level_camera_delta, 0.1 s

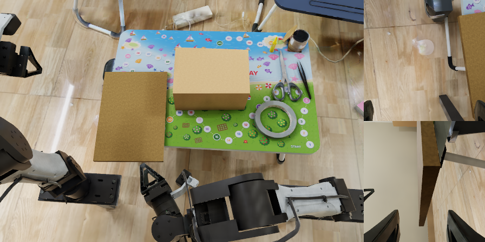R -130 743 180, -49 7 87, 5 100 -5, 45. L -407 542 382, 14 94 31, 98 -8 -19, 90. Camera 754, -4 92 40, 100 5 0

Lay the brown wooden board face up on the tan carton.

R506505505501505500501 L498480504512502502501
